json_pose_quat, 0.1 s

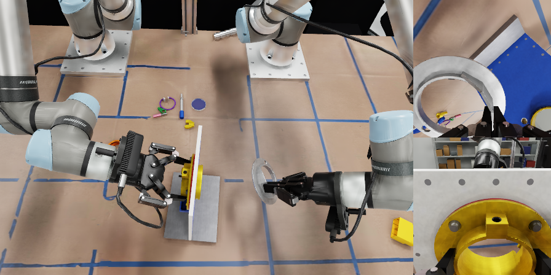R 633 7 220, 9 93 -35, 100 -10 0, 83. L 631 211 169, -22 -78 -58, 67 -55 49, 5. Camera 850 11 814, -49 6 -87, 2 100 6
{"right": {"position": [0.633, 0.007, 0.220], "rotation": [0.385, -0.609, -0.550, -0.422], "gripper": 0.083}, "left": {"position": [0.631, 0.211, 0.169], "rotation": [0.379, 0.843, 0.282, -0.258], "gripper": 0.005}}

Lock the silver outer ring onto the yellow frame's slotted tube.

{"right": {"position": [0.633, 0.006, 0.220], "gripper": 0.042}, "left": {"position": [0.634, 0.207, 0.173], "rotation": [0.391, 0.837, 0.279, -0.262], "gripper": 0.000}}
